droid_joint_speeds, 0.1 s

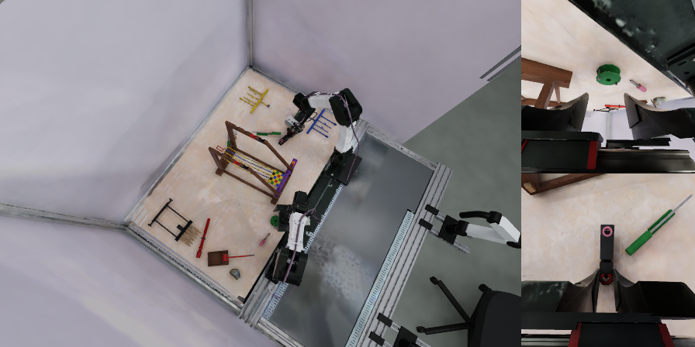R joints -21 109 59 -49 -51 -102, 306 -302 19, 18 77 -61, 97 -24 -1, 25. L joints -73 81 45 -58 -13 73, 123 146 61, 18 12 -98, -55 84 0, 72. Camera 128 300 1298, 15 -24 -96, -84 -54 1

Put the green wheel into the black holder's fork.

[-0.01, 0.01, 0.02, -0.01, 0.00, -0.01, 1.00, 0.00, 0.00, 0.00, 0.00, 0.00, 0.00, 0.20]
